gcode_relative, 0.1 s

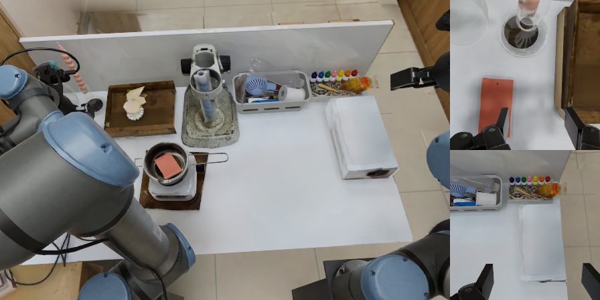R 369 -363 401, 45 1 -89, -1 -100 -2, 87. L 522 465 99, 27 -10 -96, 3 -99 11, 59. Camera -31 48 954, 44 -2 -90, -6 -100 -1

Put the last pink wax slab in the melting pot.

T1 G91 G1 X0.0 Y0.0 Z0.0 A0.0 B0.0 C0.0 S87.5
T2 G91 G1 X0.0 Y10.2 Z-12.6 A1.3 B-1.2 C-0.6 S58.2
